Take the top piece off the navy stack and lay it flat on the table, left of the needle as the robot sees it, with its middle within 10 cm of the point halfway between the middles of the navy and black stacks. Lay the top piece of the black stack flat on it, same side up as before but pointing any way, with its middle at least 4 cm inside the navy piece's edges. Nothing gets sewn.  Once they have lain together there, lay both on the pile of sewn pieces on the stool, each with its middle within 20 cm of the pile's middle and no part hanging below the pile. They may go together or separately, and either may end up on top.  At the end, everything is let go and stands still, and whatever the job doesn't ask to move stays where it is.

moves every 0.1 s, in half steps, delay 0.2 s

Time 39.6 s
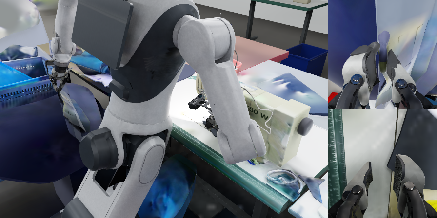C530 R551683523487586549572474565028e552618414 L361676598470595505582523553008e405541594

L442532460499490502492
L442532458499490502492
L442534458499492502492
L443534456499494502492
L446534456499494502492
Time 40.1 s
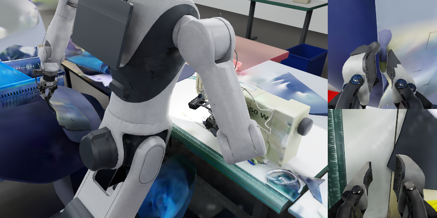C530 R551683523487586549572474565028e552618414 L347684590469595503575522562008e405555595

L444534455499494502492
L444534455499494502492
L445534453
L447536454499496502492e478558453
L450534457499494502492e476550449
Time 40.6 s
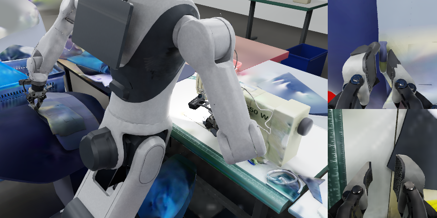C530 R551683523487586549572474565028e552618414 L335694581469595502571522567008e404572591

L465518470
L474516478
L478520483500500503492
L479522479
L483518479
